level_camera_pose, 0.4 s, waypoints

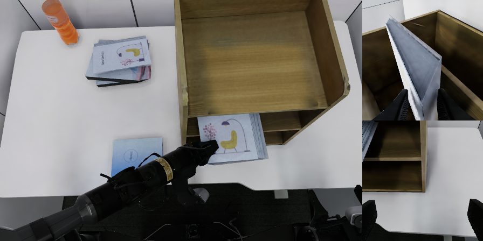R 329 698 66, -9 50 86, 100 2 9, 99. L 52 711 174, 72 50 48, -57 82 -1, 29. Camera 957, -2 95 32, 100 2 0
R582675266491550586600502509099 L513678293572550548443582499029

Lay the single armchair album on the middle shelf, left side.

L508687300574548547444583504000
